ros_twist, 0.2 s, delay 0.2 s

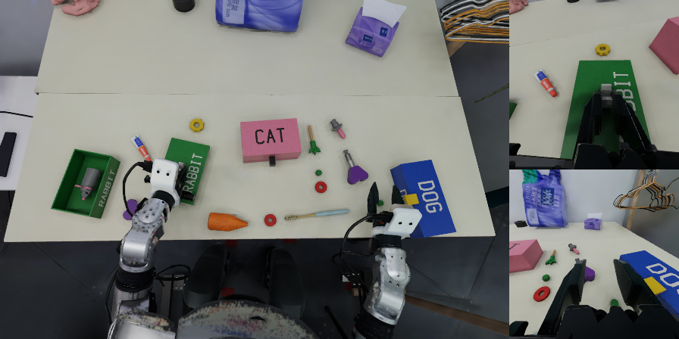R 330 -246 95, 98 5 -18, 5 -100 1, 40. L 298 225 38, 82 -2 -57, -2 -100 -1, 12. Camera 146 34 691, 27 2 -96, 19 -98 3

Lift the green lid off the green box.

right_twist: {linear: {x: 0.000, y: 0.000, z: 0.000}, angular: {x: 0.00, y: 0.00, z: 0.00}}
right_gripper: {position: 0.039}
left_twist: {linear: {x: -0.002, y: -0.001, z: -0.024}, angular: {x: -0.01, y: 0.00, z: 0.01}}
left_gripper: {position: 0.000}
